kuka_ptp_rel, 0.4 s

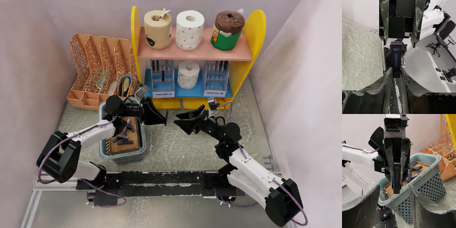R joints 30 46 21 47 -33 44, 185 -64 306, 40 86 31, 84 -21 -50, 46. L joints -32 80 40 58 66 -49, 191 -4 284, -13 -98 13, -83 18 53, 13. Camera -178 -8 951, 51 -3 -86, -1 -100 3

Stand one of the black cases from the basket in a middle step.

R: PTP_REL {A1 1.99, A2 4.86, A3 3.70, A4 0.31, A5 0.18, A6 -0.10}
L: GRIP(0.0)
